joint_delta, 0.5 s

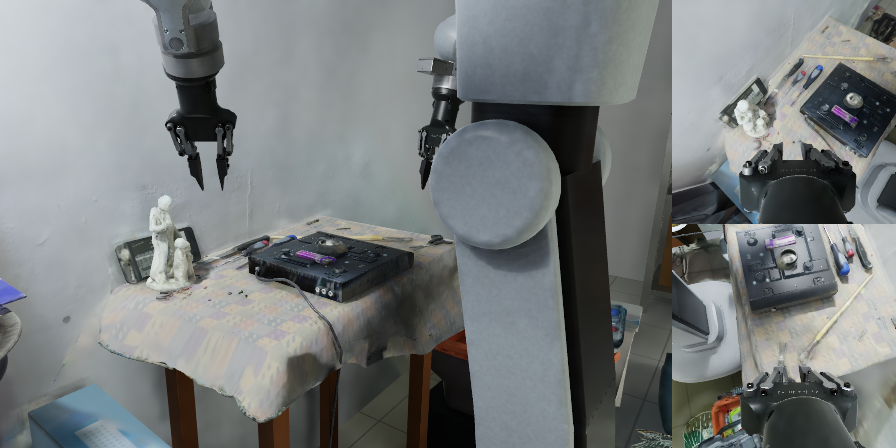R joints 52 25 -133 117 46 -23 -21, 296 -282 125, 6 25 -97, 98 -22 0, 24. L joints -56 -37 130 -120 -96 20 -6, 399 182 190, 27 -32 -91, -76 -65 0, 28. Camera -238 682 352, 60 -75 -27, -78 -63 0

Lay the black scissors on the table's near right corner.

R500500497501499500500499 L500500500500500500500501
